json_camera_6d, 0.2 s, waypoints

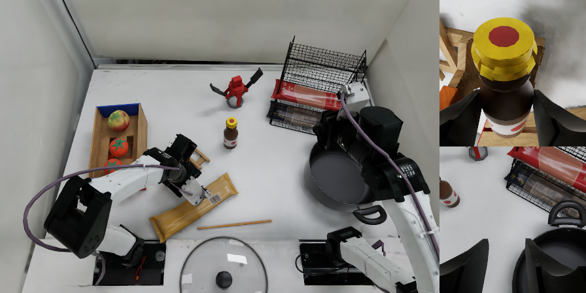R 267 -53 773, -25 -56 79, 96 -24 14, 36. L -146 79 995, 9 23 97, -66 74 -11, 50. Camera 951, 1 -49 -87
{"right": {"position": [0.267, -0.053, 0.773], "rotation": [-0.109, -0.796, -0.596, 0.961, -0.238, 0.141], "gripper": 0.036}, "left": {"position": [-0.146, 0.079, 0.995], "rotation": [0.743, 0.632, -0.220, -0.663, 0.741, -0.111], "gripper": 0.050}}

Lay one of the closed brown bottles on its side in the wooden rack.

{"right": {"position": [0.267, -0.053, 0.773], "rotation": [-0.110, -0.796, -0.596, 0.961, -0.238, 0.141], "gripper": 0.036}, "left": {"position": [-0.144, 0.083, 1.002], "rotation": [0.745, 0.630, -0.221, -0.660, 0.744, -0.105], "gripper": 0.008}}
